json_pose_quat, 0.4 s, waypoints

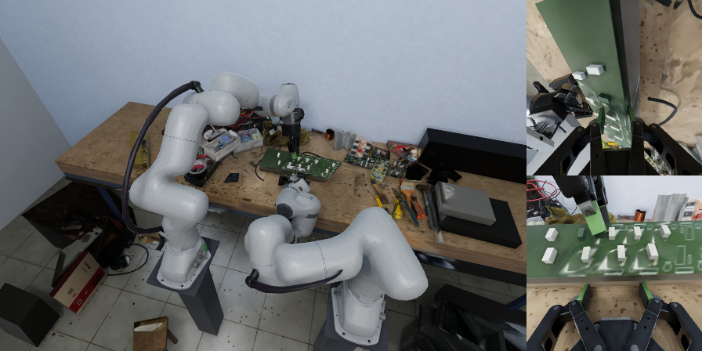R 517 -5 14, 93 2 -36, 1 -100 -1, 87. L 592 17 93, -30 -23 -93, 95 -15 -27, 44. Camera -450 -107 1014, 67 19 -72, 27 -96 0
{"right": {"position": [0.517, -0.005, 0.014], "rotation": [0.007, -0.825, -0.004, -0.564], "gripper": 0.087}, "left": {"position": [0.592, 0.017, 0.093], "rotation": [0.013, -0.733, -0.653, 0.190], "gripper": 0.044}}

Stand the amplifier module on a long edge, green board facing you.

{"right": {"position": [0.511, -0.006, 0.013], "rotation": [0.000, -0.828, -0.007, -0.561]}, "left": {"position": [0.552, 0.017, 0.111], "rotation": [0.009, -0.760, -0.635, 0.134], "gripper": 0.030}}
